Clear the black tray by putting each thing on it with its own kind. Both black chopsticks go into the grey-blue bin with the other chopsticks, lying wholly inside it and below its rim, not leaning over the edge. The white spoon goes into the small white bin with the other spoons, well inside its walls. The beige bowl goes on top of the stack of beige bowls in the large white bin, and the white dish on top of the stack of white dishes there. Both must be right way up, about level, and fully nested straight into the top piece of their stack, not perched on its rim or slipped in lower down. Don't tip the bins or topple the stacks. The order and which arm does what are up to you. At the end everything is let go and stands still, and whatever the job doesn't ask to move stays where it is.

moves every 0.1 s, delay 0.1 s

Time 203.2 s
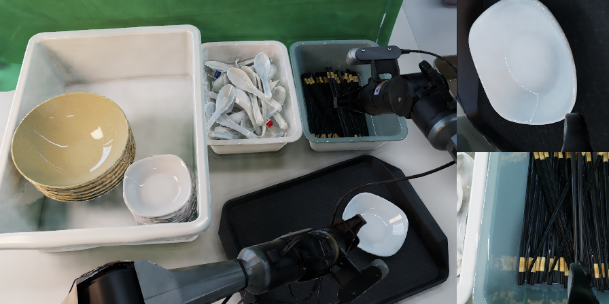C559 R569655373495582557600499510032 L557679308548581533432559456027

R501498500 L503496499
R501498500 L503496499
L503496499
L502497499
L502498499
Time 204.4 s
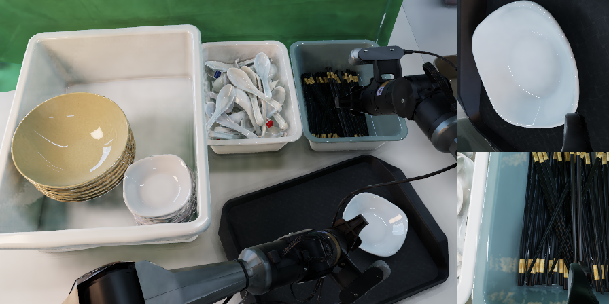C559 R569654373495581558600500510032 L558679307549581533433559456027

L513517510
L514524513
L513525513
L511523513
L507518511
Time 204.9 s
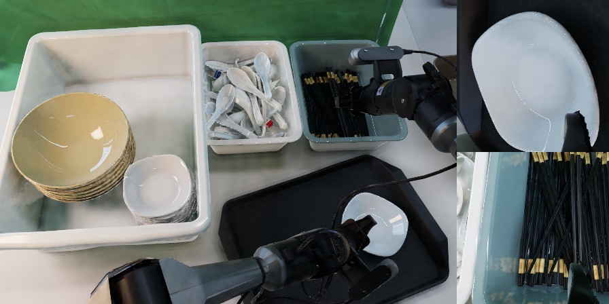C559 R569654373495581558600500510032 L564685310550580532432560457027

L504513509
L501508507
L499505506
L498504505
L498504504
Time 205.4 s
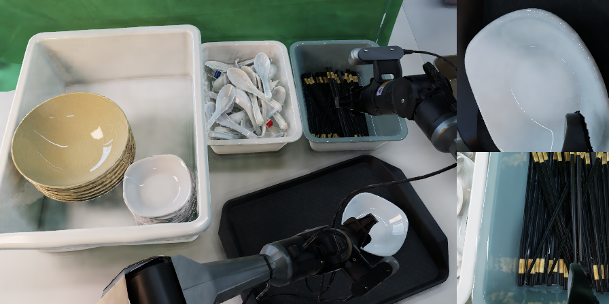C559 R569654373495581558600500510032 L566689312550580532433560457027

L498505504
L499504504
L499503503
L499501502
L500500500500501500473
L500500500500501500473
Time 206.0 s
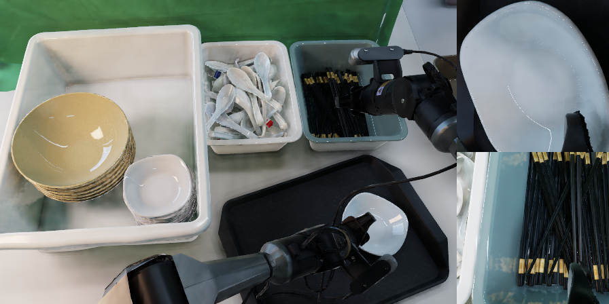C559 R569654373495581558600500510032 L566690313550581533433559456020

L500500499500501500488
L498503498499500501495
L496505498
L496505498
L496496498
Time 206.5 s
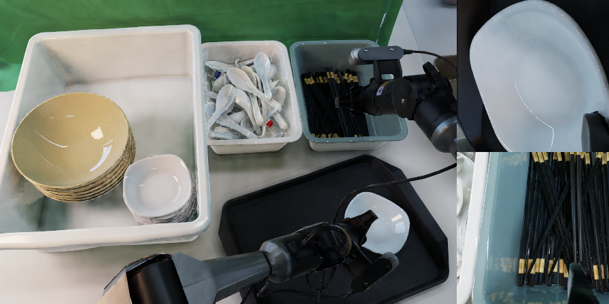C559 R569654373495581558600500510032 L567688313551579533434561457005

L496487498
L492476499
L489468500
L485464503
L484459505
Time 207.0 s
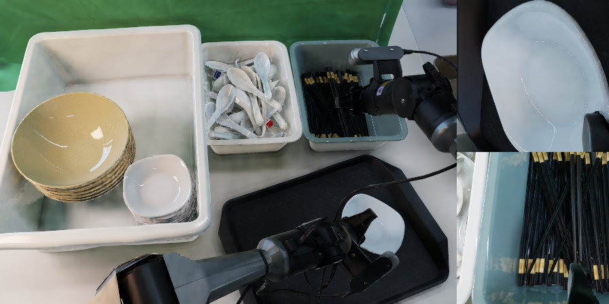C559 R569654373495581558600500510032 L564684312549582531431558456004

L483458507502500497497
L483459507502500497497
L486465506502500497497
L489470504502500497497
L495478503
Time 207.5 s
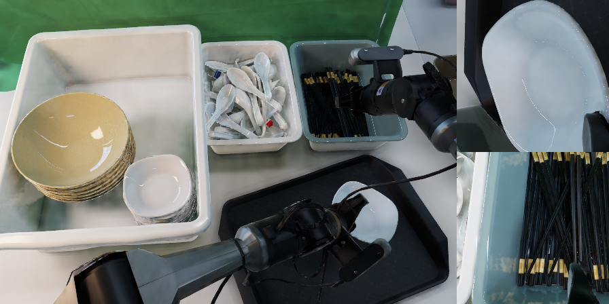C559 R569654373495581558600500510032 L557672314549582531431558456004

L499484502
L501487502
L501488502
L501487502
L501487503
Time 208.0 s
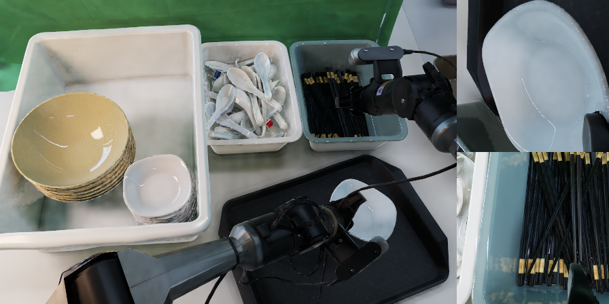C559 R569654373495581558600500510032 L556670314549582531431558456004

L502489502
L502492502
L502496501
L502497501
L502497501
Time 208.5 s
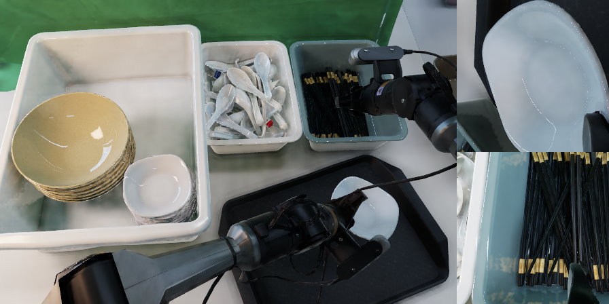C559 R569654373495581558600500510032 L556668314550581532432559457004

L501497501
L501497501
L501498501
hold
hold
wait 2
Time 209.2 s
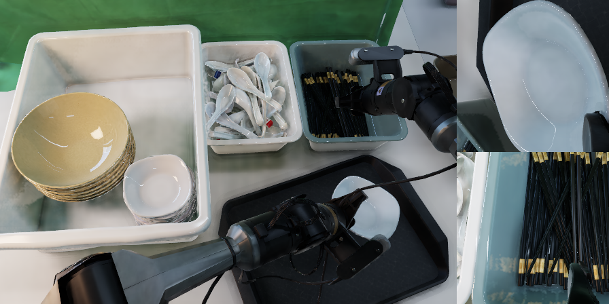C559 R569654373495581558600500510032 L556668314550580532432560457004

hold
L491495501500497500497
L482490501500495500497
L470486501500492500497
L463485502500490501497
L460485502500490501497
